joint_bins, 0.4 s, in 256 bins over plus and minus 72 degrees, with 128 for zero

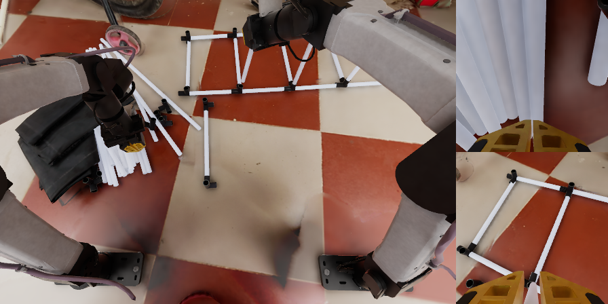R joints 24 121 111 -30 -6 2, 533 -51 211, 66 41 -63, 46 -88 -9, 10. L joints -6 111 77 -68 5 -28, 302 264 43, -20 -6 -98, 39 -92 -2, 0. Camera 71 -4 558, 39 2 -92, 1 -100 -2

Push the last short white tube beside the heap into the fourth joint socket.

128 128 128 128 128 128 0 128 128 128 128 128 128 0
